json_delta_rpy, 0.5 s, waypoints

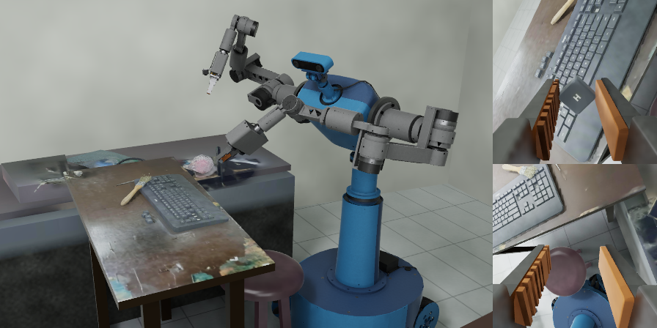R 402 -485 310, 46 1 -89, -54 -79 -29, 30. L 622 -114 176, 57 -51 -64, -82 -25 -52, 21. Base. Camera 1660 1274 784, -60 -73 -34, -77 64 0

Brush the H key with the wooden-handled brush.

{"right": {"position": {"x": 0.1, "y": 0.0, "z": 0.0}, "grip": 0.41}, "left": {"position": {"x": 0.0, "y": -0.2, "z": 0.1}, "grip": 0.26}, "base": {"forward": 1.3, "left": -1.4, "turn_left": -2.9}}
